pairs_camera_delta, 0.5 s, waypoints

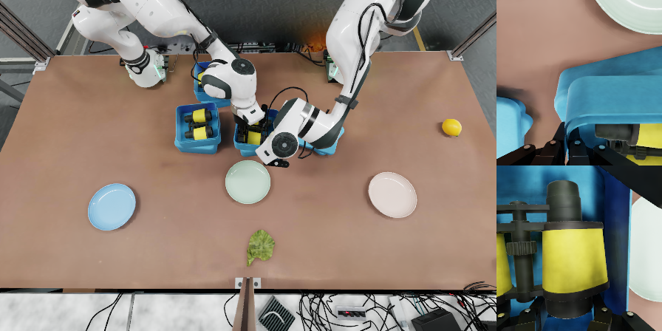R -22 -128 935, -1 49 87, -12 86 -49, 48. L 124 -111 910, 6 -15 99, -99 -12 5, 6. Camera 936, -1 -33 -94

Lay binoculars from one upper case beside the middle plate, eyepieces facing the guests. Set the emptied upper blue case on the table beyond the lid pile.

R: position x=-14 y=-17 z=-40 rotation rx=+0.0 ry=+0.0 rz=+0.0 grip=-40 | L: rotation rx=+0.1 ry=+0.0 rz=+0.0 grip=-5
